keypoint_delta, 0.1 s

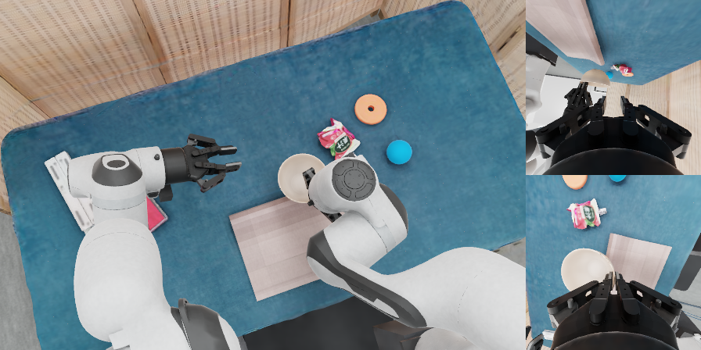R 118 1040 211, -7 99 11, 51 13 -85, 6. L -74 992 291, 90 37 23, -30 14 94, 30. Camera 1206, 0 97 25, 100 0 0

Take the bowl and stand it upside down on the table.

R474496500510500498501498506 L522505508499500506502499497
